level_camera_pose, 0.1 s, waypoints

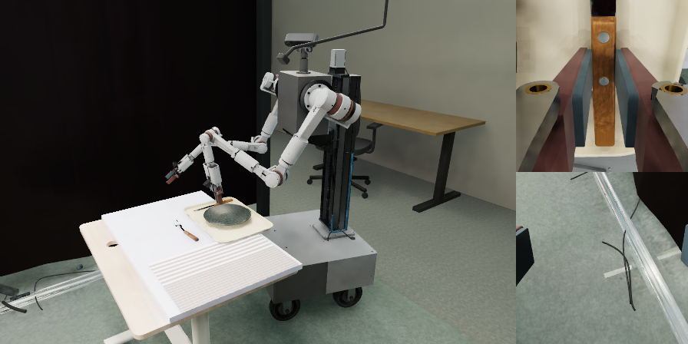R -531 812 2075, -72 66 -21, -28 0 96, 78. L -183 745 1645, 16 98 11, -55 0 84, 13. Base. Head 45 49. Camera 773, 0 34 94, 100 0 0
R367703769428566479472500596078 L454686661516598511445500584013 B500500500 E500500

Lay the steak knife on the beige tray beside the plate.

R367703769428566479472499596078 L454686661515598511445499584029 B500500501 E495500
